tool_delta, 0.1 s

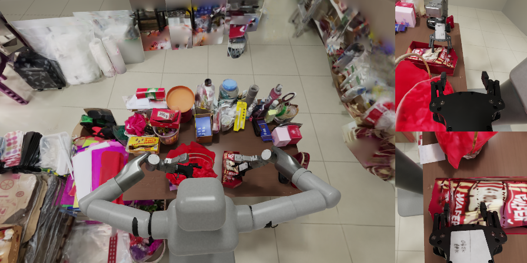R 218 1231 418, -65 76 -5, 2 8 100, 59. L 1 1086 356, 93 36 -9, -3 -18 -98, 69. Camera 1334, -1 87 49, 100 1 0

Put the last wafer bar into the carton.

R500500500500500500505 L500500500500500500501
